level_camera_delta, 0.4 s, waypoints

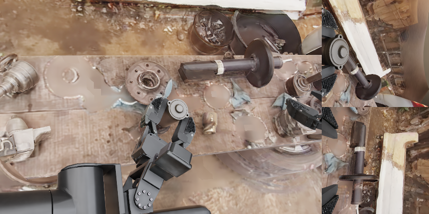R 503 490 289, -30 57 77, 93 1 36, 82. L 186 543 233, 41 20 89, 88 14 -45, 48. Camera 713, 25 89 38, 96 -27 0

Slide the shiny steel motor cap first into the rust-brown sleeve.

L491510502494500493458
